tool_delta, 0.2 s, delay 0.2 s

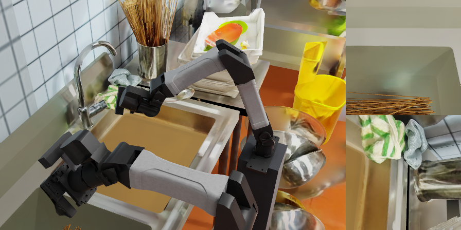R -73 892 1221, -25 44 86, 17 -86 48, 1. L -246 789 670, -70 65 31, 40 0 92, 72. Camera 1287, 0 62 79, 100 0 0

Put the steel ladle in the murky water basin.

R507362556507502496499 L500500500500500500501
